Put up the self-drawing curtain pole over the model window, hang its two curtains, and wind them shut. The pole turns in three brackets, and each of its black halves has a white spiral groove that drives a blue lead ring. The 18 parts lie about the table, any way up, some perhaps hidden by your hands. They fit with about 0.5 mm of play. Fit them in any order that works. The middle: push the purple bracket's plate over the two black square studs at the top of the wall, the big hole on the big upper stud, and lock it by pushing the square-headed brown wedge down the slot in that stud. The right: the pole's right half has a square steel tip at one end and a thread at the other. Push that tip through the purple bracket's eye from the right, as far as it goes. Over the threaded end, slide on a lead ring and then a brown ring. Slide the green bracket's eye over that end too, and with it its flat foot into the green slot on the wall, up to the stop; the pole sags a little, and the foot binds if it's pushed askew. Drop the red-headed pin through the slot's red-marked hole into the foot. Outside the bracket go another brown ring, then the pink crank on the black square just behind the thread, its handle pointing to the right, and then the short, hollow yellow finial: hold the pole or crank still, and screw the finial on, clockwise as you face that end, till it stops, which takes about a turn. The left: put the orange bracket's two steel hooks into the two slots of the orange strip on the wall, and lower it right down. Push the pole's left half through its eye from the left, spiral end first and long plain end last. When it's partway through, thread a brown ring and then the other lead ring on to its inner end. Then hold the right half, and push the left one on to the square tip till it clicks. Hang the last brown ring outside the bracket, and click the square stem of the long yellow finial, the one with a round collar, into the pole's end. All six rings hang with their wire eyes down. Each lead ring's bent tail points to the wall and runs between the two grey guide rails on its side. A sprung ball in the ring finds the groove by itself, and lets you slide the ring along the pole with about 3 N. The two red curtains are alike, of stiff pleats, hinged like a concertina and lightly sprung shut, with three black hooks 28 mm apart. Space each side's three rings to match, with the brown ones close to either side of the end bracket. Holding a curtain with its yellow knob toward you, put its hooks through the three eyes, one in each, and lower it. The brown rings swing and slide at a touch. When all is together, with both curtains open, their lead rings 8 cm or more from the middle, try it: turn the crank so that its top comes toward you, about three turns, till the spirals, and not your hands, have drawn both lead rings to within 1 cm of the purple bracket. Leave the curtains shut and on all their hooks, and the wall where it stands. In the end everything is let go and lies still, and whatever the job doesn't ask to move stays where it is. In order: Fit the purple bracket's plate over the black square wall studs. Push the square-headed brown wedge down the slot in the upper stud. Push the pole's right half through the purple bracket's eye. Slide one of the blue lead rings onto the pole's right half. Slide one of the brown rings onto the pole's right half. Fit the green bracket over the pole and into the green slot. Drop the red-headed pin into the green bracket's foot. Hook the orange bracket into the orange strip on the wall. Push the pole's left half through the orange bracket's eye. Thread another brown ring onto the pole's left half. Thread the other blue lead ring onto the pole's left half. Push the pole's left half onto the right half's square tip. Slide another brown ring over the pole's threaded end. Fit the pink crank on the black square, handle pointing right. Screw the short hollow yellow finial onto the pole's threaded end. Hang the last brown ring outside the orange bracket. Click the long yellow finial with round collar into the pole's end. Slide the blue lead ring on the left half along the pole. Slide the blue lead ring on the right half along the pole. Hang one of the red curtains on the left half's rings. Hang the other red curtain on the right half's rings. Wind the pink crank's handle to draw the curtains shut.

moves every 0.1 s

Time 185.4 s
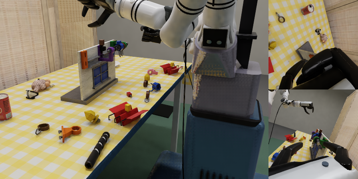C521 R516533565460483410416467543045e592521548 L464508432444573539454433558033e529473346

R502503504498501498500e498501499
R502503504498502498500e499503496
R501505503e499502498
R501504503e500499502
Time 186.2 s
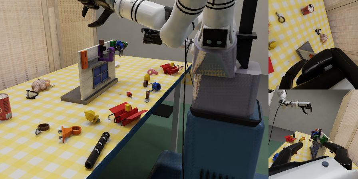C521 R517535567458481411416470546045e591522547 L464508432444573539454433558033e529473346

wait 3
Re501498503
R500501502501501501500e501497504
R501503503503502500500e502496506
R502503506504503500500e503496505
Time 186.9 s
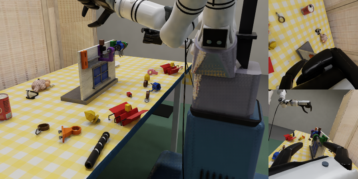C521 R517536567457484411417468546045e591521548 L464508432444573539454433558033e529473346

R502506508505504500500e505494508
R503506510505504499500e506492511
R503506511507505499500e506492510
R503508511509506499500e507490511
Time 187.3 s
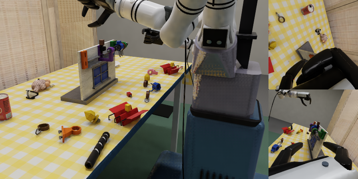C521 R518538570451493413420464548045e593520550 L464508432444573539454433558033e529473346

R504509512509507499500e509487515
R504509513510507499500e511482520
R504510513511507498500e512476525
R505509513511507497500e514470530
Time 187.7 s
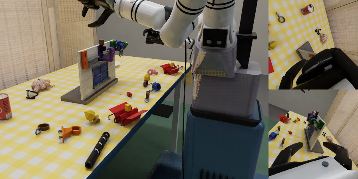C521 R520542575442507419424457550045e596520549 L464508432444573539454433558033e529473346

R505510512512508497500e516464536
R504511506512507497500e513452547
R505513507514508495500e509442555
R507514508514509494500e503435561
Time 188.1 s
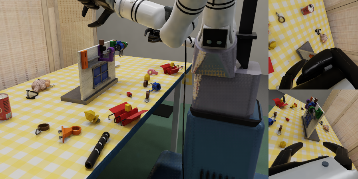C521 R521543580436523427428450548045e606520548 L464508432444573539454433558033e529473346

R508516505514509493500e494430565
R510520504513510491500e485427566
R514523505512511489500e476427564
R518527507511512487500e470431558
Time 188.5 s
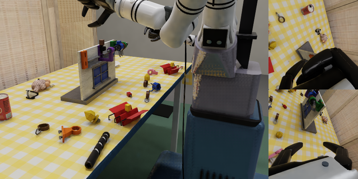C521 R520541580432537437430441542045e614510555 L464508432444573539454433558033e529473346

R523530512512514485500e468437550
R527529516515515483500e472444540
R530527523518516482500e482452529
R529519522518515483500e496461518
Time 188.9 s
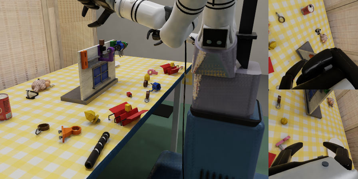C521 R526548582431558457428444540045e610494567 L464508432444573539454433558033e529473346

R518504508511508489500e506474508
R509497498509503493500e508481504
R509498500510503493500e507483503
R508498499509503494500e507484502
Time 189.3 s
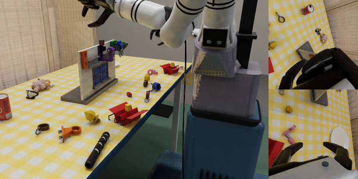C521 R530548582436571472424446536045e612485569 L464508432444573539454433558033e529473346

R508498498508503494500e507485501
R507497498508502494500e506485501
R506496499507502495500e505486501
R506497499506502495500e504488501
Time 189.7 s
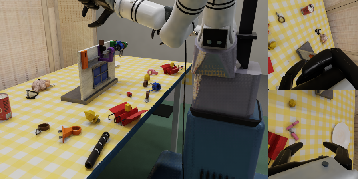C521 R532546581441579482421448532045e614480569 L464508432444573539454433558033e529473346

R505497499505501496500e504489500
R505498499504501497500e503492500
R504499499503501497500e503494500
R503500500e502495500
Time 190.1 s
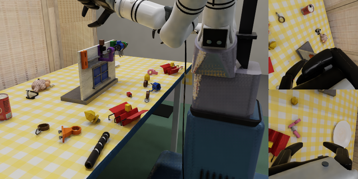C521 R533545580444582486419449530045e615477569 L464508432444573539454433558033e529473346

R502500502e501497500
R502501502
R502501502
R502501502
R502501502
R502501502
hold
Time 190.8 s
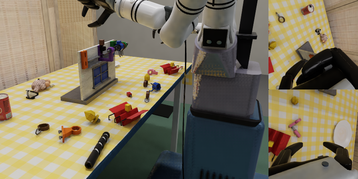C521 R534545580444582487419450530045e615477569 L464508432444573539454433558033e529473346

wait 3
R497505514502499501500
R493510527503499502500
R492509523503499502500
R491509523503498502500e507520494
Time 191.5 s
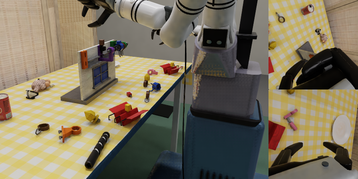C521 R532549590443581489420447527045e613482569 L464508432444573539454433558033e529473346

R490510528504498502500e507526492
R493509525504500501500
R489504523504498502500
R484500527504497503500
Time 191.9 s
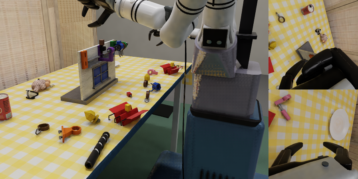C521 R528551601441580492421444523045e612491567 L464508432444573539454433558033e529473346

R487498522505498503500e492523494
R488495521504498504500e492524492
R488493528503499504500
R487490530505499504500
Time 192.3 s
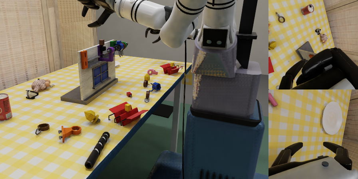C521 R524548613437577494424439520045e606500565 L464508432444573539454433558033e529473346

R495485527510500501500
R504482527516501498500
R509476528516502497500e491503499
R508475526516502497500
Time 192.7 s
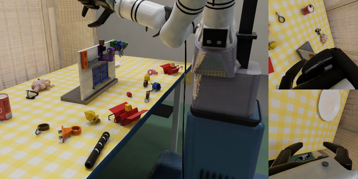C521 R526540625439578512422438509045e599505563 L464508432444573539454433558033e529473346

R508472524516502498500
R508469523516502498500
R508467520515502498500
R508465519516502498500
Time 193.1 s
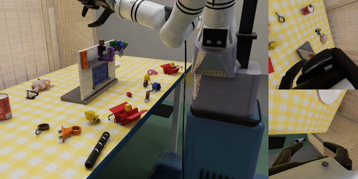C521 R530528635443576532420440498045e599502564 L464508432444573539454433558033e529473346

R506469514514502498500
R505475510511502498500
R501489503506500499500
R499498499e496496502
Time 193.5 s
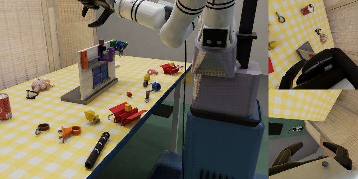C521 R532520639446572543418443492045e597503564 L464508432444573539454433558033e529473346

R499501498e495498501
R498498498
R497499498e496503498
R497501498
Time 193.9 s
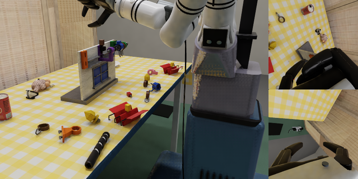C521 R532519639445572543419442492045e596502565 L464508432444573539454433558033e529473346

R498502498
Re497503498
R500499500501500500500e497503498
R501497501502500499500e496502499
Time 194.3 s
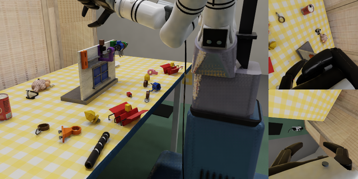C521 R532519639446571544418443492045e596502565 L464508432444573539454433558033e529473346

R503493504505501497500e495500500
R505487507508501496500e493498501
R507484509510502495500e494495503
R511480512511503494500e493494503
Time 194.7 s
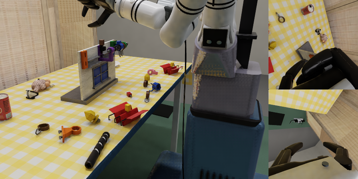C521 R536514643452569554414450488045e594500565 L464508432444573539454433558033e529473346

R515479514512504494500e493491504
R520479517513506493500e493489505
R524479517512507492500e491489504
R529480517511509491500e491488505
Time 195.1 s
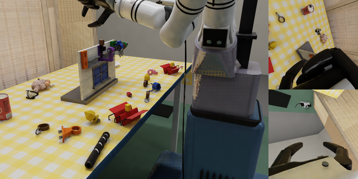C521 R545505651466562570408462489045e591496567 L464508432444573539454433558033e529473346

R534483517510510491500e490486505
R537488515507511492500e491485505
R541493512504512493500e491485504
R542500507501513493500e490484504
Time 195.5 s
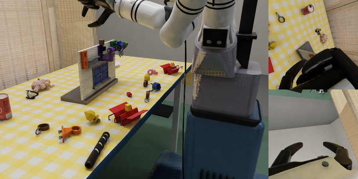C521 R562501657487558580403475503045e588490569 L464508432444573539454433558033e529473346

R541508501497513495500e489483503
R536516494493512497500e490482503
R531523486490510500500e491482502
R522530477487508502500e492482502
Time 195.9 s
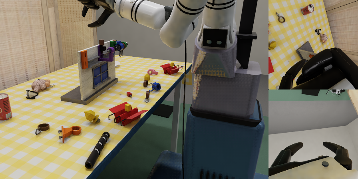C521 R578509654503566575404480522045e584482570 L464508432444573539454433558033e529473346

R512535469484507504500e491482501
R499537461482504507500e490481500
R487537454481502510500e492482500
R474534448480499512500e492482499
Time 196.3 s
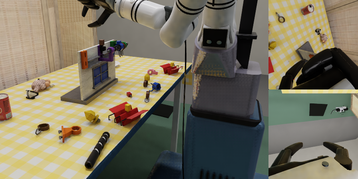C521 R577524637500583555408478533045e580475570 L464508432444573539454433558033e529473346

R463528443479496514500e493483499
R455519439479495516500e493483498
R449510438480494517500e493484498
R446501438482492518500e495485498
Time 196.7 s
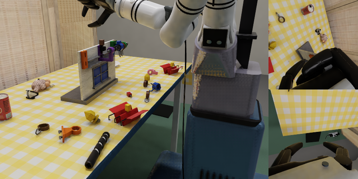C521 R559532613477593528411468534045e578468570 L464508432444573539454433558033e529473346

R448492439483491518500e496486498
R450485442484491517500e496487498
R455480447486491516500e496488497
R461477453488492515500e497490498
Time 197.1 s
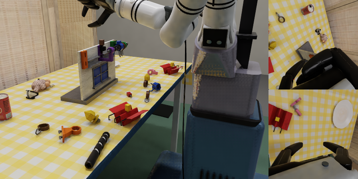C521 R540526590454589504416455532045e576463569 L464508432444573539454433558033e529473346

R468477461490493513500e498492498
R475478468492494511500e498494498
R483483477495496508500e499496499
R490489486497498505500e500498499
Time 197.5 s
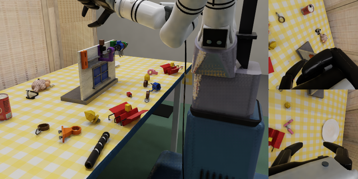C521 R532519579443582493421448531045e576461569 L464508432444573539454433558033e529473346

R495495494498499503500e500499500
R497497498
R499499499
hold
hold
R499499499
R499499499
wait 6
R494510490500498497500
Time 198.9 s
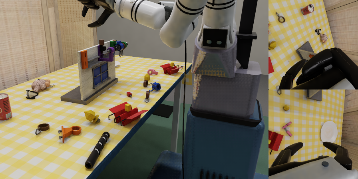C521 R530518577442581491421447531045e575461568 L464508432444573539454433558033e529473346

R488521481499496495500
R486527477497495494500
R491518485498497495500e505497502
R492518485498497495496e509495503
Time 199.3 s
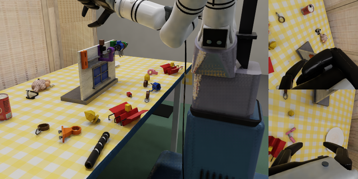C521 R526527570449585486416453527045e573463568 L464508432444573539454433558033e529473346

R489521482498497495500
R488526477498496493500
R492518484498497495500e500501500
R493518484498497495500e502501501
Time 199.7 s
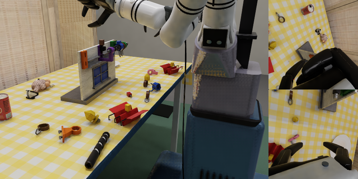C521 R521535562456588482411460523045e571464567 L464508432444573539454433558033e529473346

R491521481498496494500
R489525476498495494500
R493518484499497496500
R493518484498497495500
